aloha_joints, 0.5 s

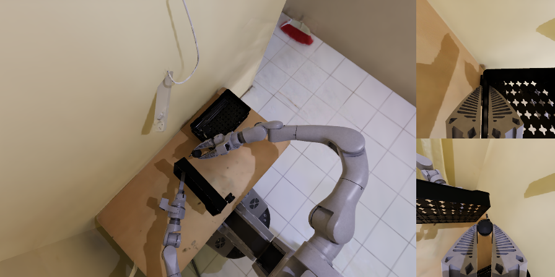R joints 42 -79 -141 -110 48 8 21, 562 -128 265, 46 71 -54, 89 -31 35, 42. L joints 60 46 38 -90 -114 24 -9, 559 14 123, 58 -77 -27, 0 -33 94, 18. Camera 400 -34 1366, 16 -16 -97, -72 -69 -1
[1.044, 0.809, 0.662, -1.577, -1.981, 0.425, -0.155, 0.15, 0.740, -1.375, -2.456, -1.927, 0.832, 0.136, 0.368, 0.35]

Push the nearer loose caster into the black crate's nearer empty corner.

[1.044, 0.809, 0.662, -1.577, -1.981, 0.425, -0.155, 0.00, 0.769, -1.361, -2.487, -1.921, 0.851, 0.149, 0.357, 0.17]
